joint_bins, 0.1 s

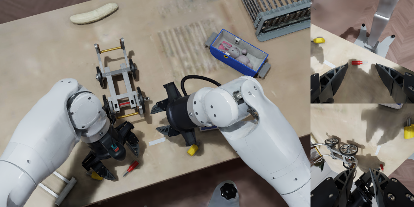R joints -66 -66 66 -98 146 -14 -78, 461 -53 120, 28 51 -81, -91 -12 -39, 36. L joints 18 -69 7 -58 -13 -28 -79, 399 49 41, -40 -24 -88, -50 87 -1, 72. Camera 175 26 1003, 35 -9 -93, -26 -97 0

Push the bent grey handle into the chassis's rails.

132 128 122 127 131 126 119 99 125 136 131 113 139 129 135 213
